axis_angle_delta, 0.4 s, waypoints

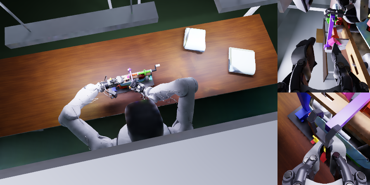R 437 0 143, 59 63 -50, 74 -68 1, 2. L 465 75 230, 14 -99 -5, -13 3 -99, 29. Camera 63 16 1425, 23 -4 -97, -20 -98 -1

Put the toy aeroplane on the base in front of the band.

right position: 1.0 0.0 0.0; rotation: 0.07 0.74 -0.67 0.5; gripper: 0.0
left position: 0.0 0.0 0.0; rotation: 0.61 -0.63 0.48 0.1; gripper: 3.0
